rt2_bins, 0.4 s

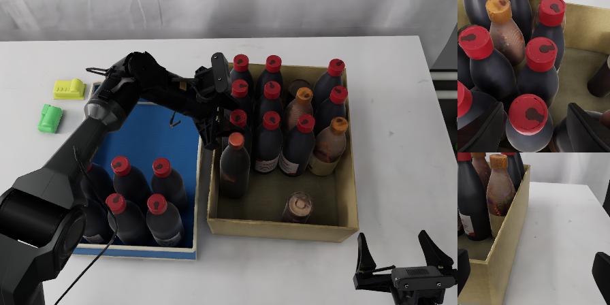R 180 -294 166, 97 2 -26, 3 -100 2, 100. L 409 -27 206, 7 -72 -69, -99 -10 1, 53. Camera -3 0 865, 46 -2 -89, -2 -100 1

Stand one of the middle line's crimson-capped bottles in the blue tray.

0 128 128 128 128 128 128 0 128 126 123 128 128 128 117
